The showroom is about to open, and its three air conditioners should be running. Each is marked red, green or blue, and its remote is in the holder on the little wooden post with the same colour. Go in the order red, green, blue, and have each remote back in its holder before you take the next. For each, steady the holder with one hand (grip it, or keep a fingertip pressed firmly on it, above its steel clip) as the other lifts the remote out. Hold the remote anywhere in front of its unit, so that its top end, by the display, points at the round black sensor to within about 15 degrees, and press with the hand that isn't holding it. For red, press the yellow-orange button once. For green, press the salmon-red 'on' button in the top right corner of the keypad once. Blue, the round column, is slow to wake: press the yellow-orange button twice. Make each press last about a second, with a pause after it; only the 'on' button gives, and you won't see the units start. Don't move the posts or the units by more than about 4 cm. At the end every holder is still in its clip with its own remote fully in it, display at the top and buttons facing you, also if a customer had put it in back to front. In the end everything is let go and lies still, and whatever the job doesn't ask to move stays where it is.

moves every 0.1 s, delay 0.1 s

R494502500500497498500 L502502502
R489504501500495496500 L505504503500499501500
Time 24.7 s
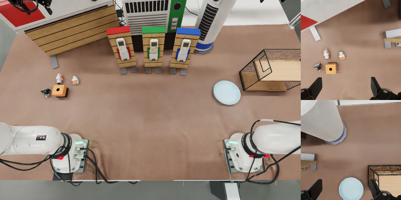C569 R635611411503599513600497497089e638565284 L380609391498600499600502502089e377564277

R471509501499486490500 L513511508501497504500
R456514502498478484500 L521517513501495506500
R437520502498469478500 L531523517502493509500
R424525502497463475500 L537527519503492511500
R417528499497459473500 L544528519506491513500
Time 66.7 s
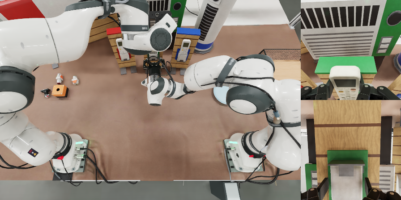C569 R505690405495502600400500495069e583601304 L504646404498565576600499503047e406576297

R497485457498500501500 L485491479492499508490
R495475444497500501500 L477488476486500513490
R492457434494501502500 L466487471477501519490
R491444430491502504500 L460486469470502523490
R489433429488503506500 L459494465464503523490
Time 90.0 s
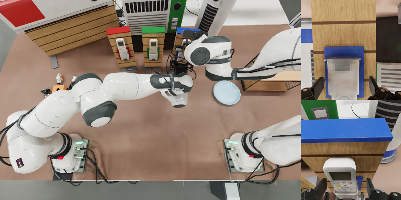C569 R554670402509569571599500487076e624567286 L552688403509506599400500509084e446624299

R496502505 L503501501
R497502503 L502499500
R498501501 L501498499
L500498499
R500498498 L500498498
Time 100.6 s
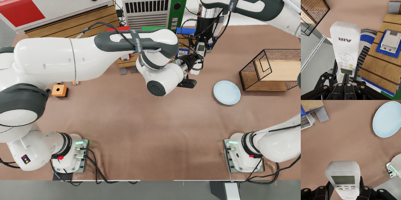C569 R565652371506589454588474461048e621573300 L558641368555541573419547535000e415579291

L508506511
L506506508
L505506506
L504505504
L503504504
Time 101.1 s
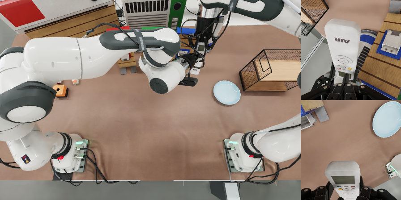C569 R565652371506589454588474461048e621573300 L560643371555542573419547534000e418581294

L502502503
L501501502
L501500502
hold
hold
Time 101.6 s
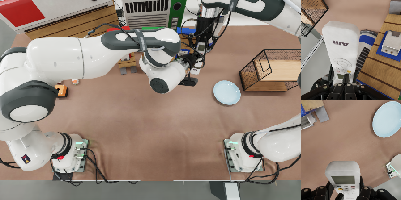C569 R565652371506589455588474461048e621573300 L560644371555542572419547534000e418582294

hold
hold
hold
hold
hold
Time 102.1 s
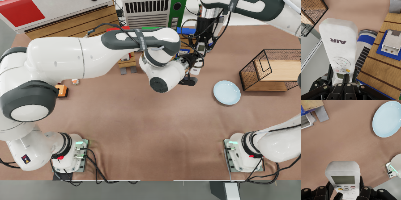C569 R565652371506589454588474461048e621573300 L560644372555542572419546536000e418582294

hold
hold
hold
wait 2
L500501500
L500502501
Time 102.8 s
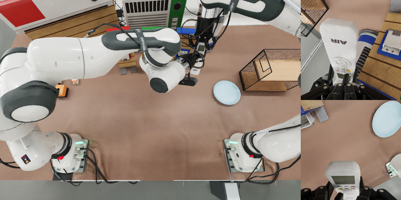C569 R565652371506589454588474461048e622573300 L560644372556541572419547536000e418582294

L501503501
L502504501
L502504502
L503504502
L503505502
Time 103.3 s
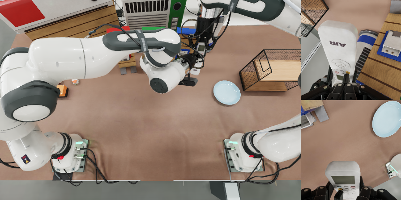C569 R565652371506589454588474461048e622573300 L561645372556541572419547536000e419583295

L503506502
L503507502
L502507502
L502506502
R498499500 L502506501
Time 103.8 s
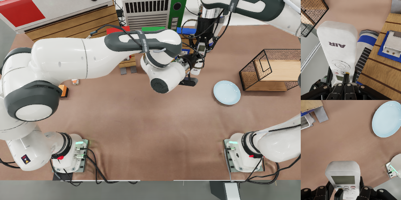C569 R566652371506589454588474461048e622573300 L562646372556541572419547536000e420583295

R498499500 L501506501
R498499500 L501506501
L501506501
L499502499
L497498498
L495494497
L494490495
L494491495
L494492496
R501499502 L494494496
R501500502 L494495497
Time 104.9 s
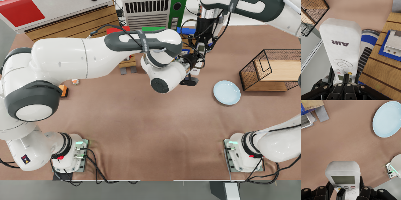C569 R565652371506589455589474462048e622573300 L562645372556540572420547536000e420583295

R501500502 L494495497
R501500502 L494495497
R501500502 L494495497
L494496497
L494496497
L494497497
R501502500 L494497497
R501502499 L494498497
R501502498 L495498498
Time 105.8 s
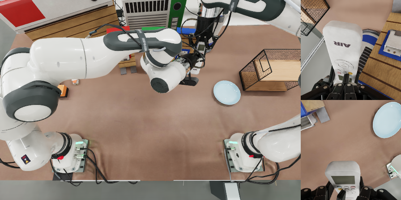C569 R565652372506589455589475461048e622573300 L561644372556541572419548535000e419583295

R500502498 L497500499
R500502498 L498501500
R500502498 L499501501
R500502499 L500501502
R500502499 L500500502
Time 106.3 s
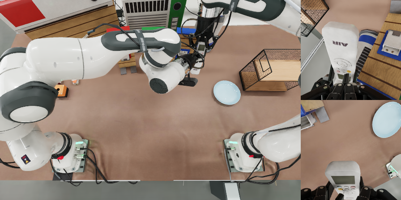C569 R565651371506589455588474461048e622573300 L560644371555541572419547536000e418582294

R499502500 L501500502
R499502500
hold
hold
hold
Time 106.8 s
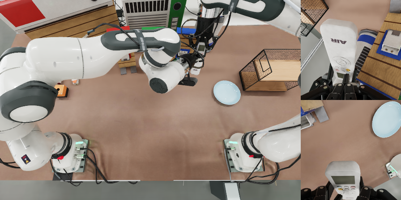C569 R566652371506589454588474461048e622573300 L560644371555541572419547535000e418582294

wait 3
L502501501
L502501501
L503502501
L504503502
L504505502
L505505503
L506506503
L507506503
L508506504
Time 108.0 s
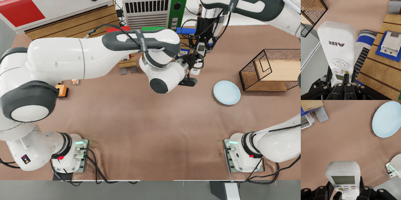C569 R565652371507589454588474461048e621573300 L560646372555542572418546535000e418582294

L508506504
L508504503
L507505503
L507504502
R498499499 L507504502
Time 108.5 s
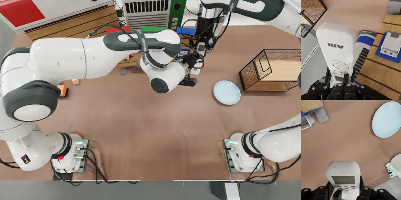C569 R566652371506589455588474461048e621573300 L560646372555542573418546535000e419583295

L507504502
L507504502
L505501500
L502497498
L499492495
L496487492
L492484487
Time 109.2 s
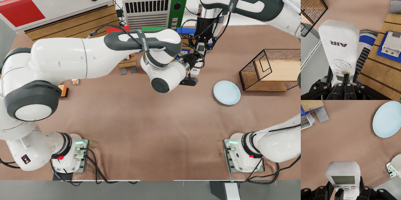C569 R565652371506589454588474461048e621573300 L561645373555542573419547535000e419583295

R502499500 L488481484
R504500500 L486481484
R504501500 L483483485
R503502502501500499490 L482489487
R502502504503499498490 L483494489
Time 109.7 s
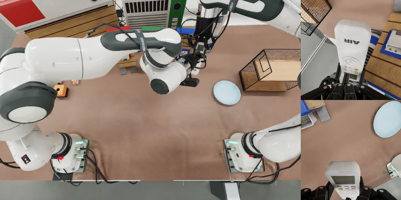C569 R564652371506589455589475461048e621573300 L561641369556540572420548536000e418581293

R494504514514497495490 L482502487501500503500
R486507524524494492490 L481508484502500505500
R473507533535490487490 L480513479502500505500
R464505533541487485490 L479515476503501505500
R462503533545484485490 L479514473502501504500
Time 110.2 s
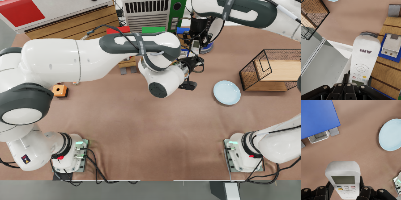C569 R557654382516597482589478461048e619573297 L559646365555543572418544537000e417580292

R464501533546482487490 L478513472502502503500
R478499532544481492490 L478510473501501501500
R492498530543481496490 L478508475500501500500
R509498525538481499490 L479505478
R521497518534482501490 L480502480501501499500
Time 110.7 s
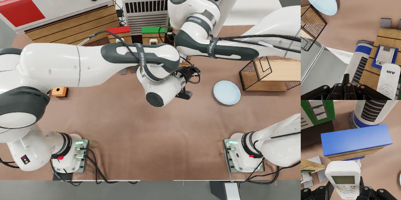C569 R543654396523591535594488469048e617571291 L556654357555546570417541538000e416578290

R529497509529484503490 L481500483
R532497505525485504490 L482498485
R530498500519488503490 L484496488502500499500
R525498497515490502490 L485494490
R516498494509493501490 L487492493
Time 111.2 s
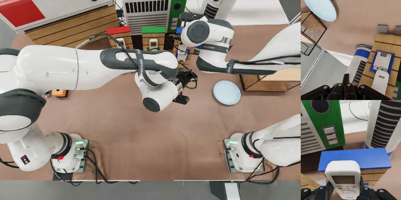C569 R550653403510573568599502483048e625566282 L554657352555547569417540539000e415577288

R509497493505495500490 L487491495
R505497493503496499490 L488491495
R504496494503496499490 L488491496
R504496495503496499490 L489491496
R504497495503497499490 L489491496
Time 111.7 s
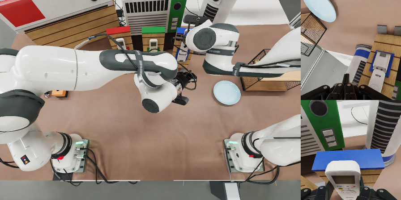C569 R551653403508571570599503486048e628565280 L553657352556547569417540540000e414576287

R505497495502498499490 L492493497
R505498496 L495496499
R503498498 L498500500
L501502502
L502503502
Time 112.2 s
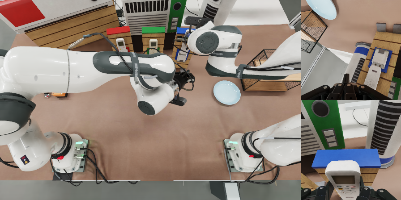C569 R553652401508570571599502487048e629565278 L550654350556545570418540540000e411574285

R499501502 L503503501
R498501502 L504503501
R498501502 L504502500
R498501502 L504502500
R498501502 L504502500
R498501502 L504502501
R498501502 L504502501
R498501502 L504500501
